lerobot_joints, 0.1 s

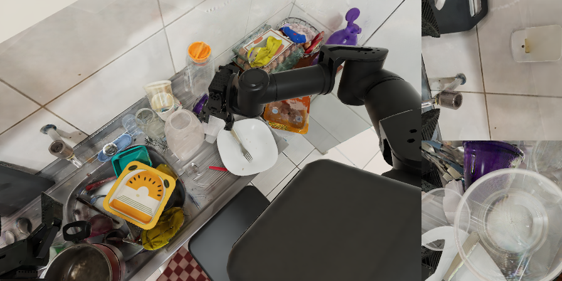R joints -49 -50 68 -112 -157 -30 -81, 395 -181 173, -4 8 -100, -90 -44 0, 64. L joints -2 10 31 -148 -4 71 -51, 480 329 441, 92 -28 -26, -29 -96 1, 95. Camera 175 43 925, 24 -22 -95, -67 -75 0
{"right_j1.pos": -48.5, "right_j2.pos": -50.1, "right_j3.pos": 68.1, "right_j4.pos": -111.9, "right_j5.pos": -157.4, "right_j6.pos": -30.1, "right_j7.pos": -81.4, "right_grip.pos": 67, "left_j1.pos": -2.2, "left_j2.pos": 10.1, "left_j3.pos": 30.7, "left_j4.pos": -147.6, "left_j5.pos": -3.9, "left_j6.pos": 70.9, "left_j7.pos": -51.5, "left_grip.pos": 100}

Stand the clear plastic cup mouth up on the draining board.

{"right_j1.pos": -50.8, "right_j2.pos": -50.8, "right_j3.pos": 69.0, "right_j4.pos": -113.7, "right_j5.pos": -158.9, "right_j6.pos": -31.5, "right_j7.pos": -82.0, "right_grip.pos": 62, "left_j1.pos": -2.2, "left_j2.pos": 10.1, "left_j3.pos": 30.7, "left_j4.pos": -147.6, "left_j5.pos": -3.9, "left_j6.pos": 70.9, "left_j7.pos": -51.5, "left_grip.pos": 100}
